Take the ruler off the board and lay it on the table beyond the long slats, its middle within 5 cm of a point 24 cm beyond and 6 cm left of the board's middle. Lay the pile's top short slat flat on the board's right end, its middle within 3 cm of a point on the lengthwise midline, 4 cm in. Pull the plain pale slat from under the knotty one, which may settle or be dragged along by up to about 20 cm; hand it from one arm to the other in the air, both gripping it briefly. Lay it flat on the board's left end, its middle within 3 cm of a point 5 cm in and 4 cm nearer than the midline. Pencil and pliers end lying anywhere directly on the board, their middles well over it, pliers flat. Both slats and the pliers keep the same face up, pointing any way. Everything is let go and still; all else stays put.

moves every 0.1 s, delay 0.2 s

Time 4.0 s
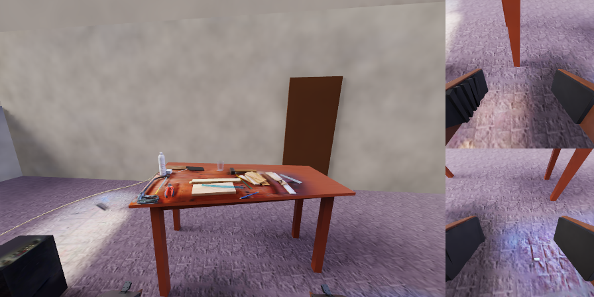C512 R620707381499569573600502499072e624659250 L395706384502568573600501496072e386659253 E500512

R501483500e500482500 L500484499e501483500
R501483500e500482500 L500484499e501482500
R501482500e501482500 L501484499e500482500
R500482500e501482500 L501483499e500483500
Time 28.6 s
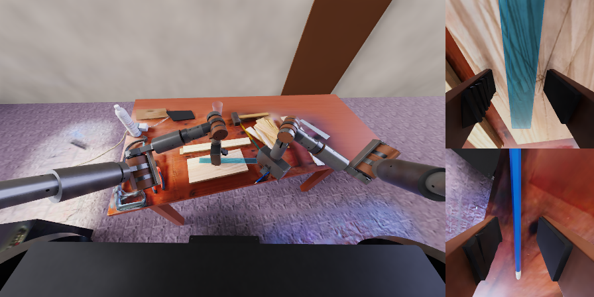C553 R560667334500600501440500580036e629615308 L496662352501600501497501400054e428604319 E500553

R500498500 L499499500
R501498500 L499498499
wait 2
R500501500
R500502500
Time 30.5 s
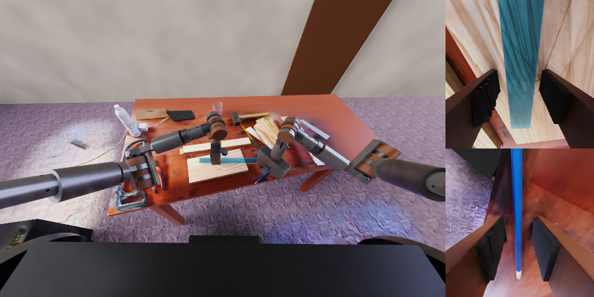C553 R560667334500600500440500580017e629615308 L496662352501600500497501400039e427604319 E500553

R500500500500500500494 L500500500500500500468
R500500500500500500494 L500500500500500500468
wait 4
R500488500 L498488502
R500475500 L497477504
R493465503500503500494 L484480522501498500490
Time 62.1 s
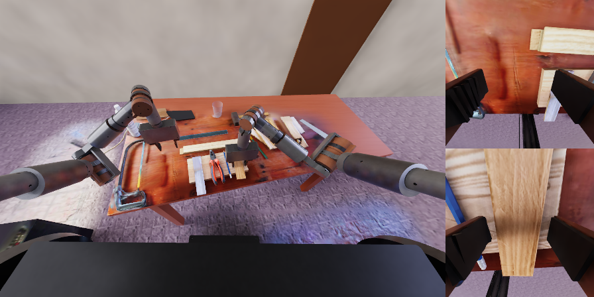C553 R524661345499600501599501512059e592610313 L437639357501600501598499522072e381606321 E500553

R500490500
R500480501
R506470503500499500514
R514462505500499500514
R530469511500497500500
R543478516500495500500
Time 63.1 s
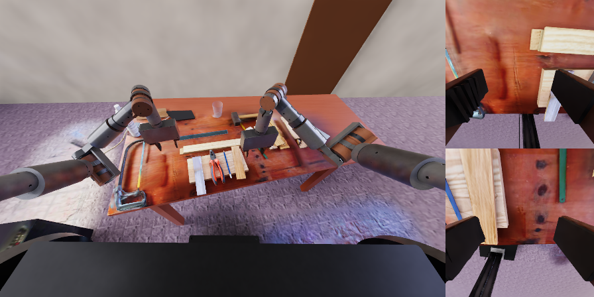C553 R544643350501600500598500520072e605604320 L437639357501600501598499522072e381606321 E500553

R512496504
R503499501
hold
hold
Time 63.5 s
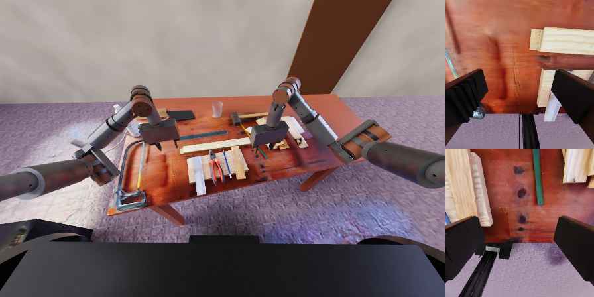C553 R552640353501600500597499523072e613602321 L437639357501600501598499522072e381606321 E500553

hold
hold
hold
hold
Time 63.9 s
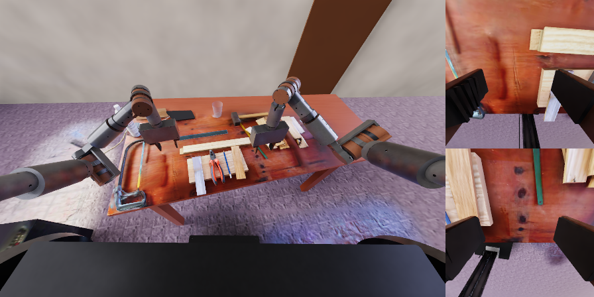C553 R552640353501600500597499523072e613602321 L437639357501600501598499522072e381606321 E500553

hold
hold
hold
hold
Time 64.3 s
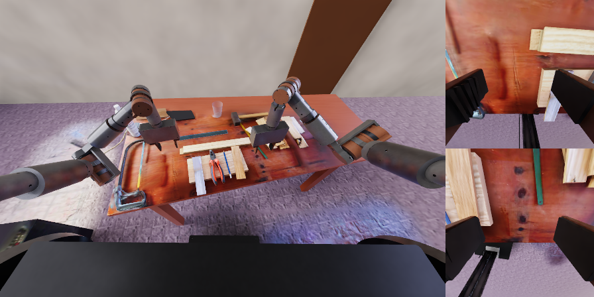C553 R552640353501600500597499523072e613602321 L437639357501600501598499522072e381606321 E500553

hold
hold
hold
hold
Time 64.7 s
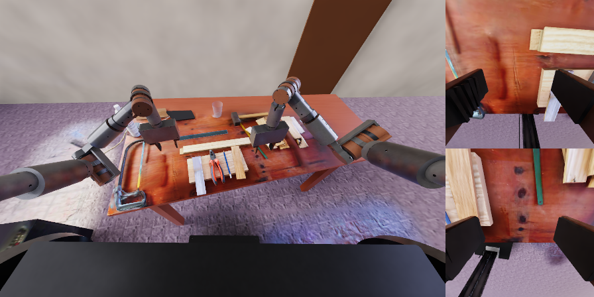C553 R552640353501600500597499523072e613602321 L437639357501600501598499522072e381606321 E500553

done
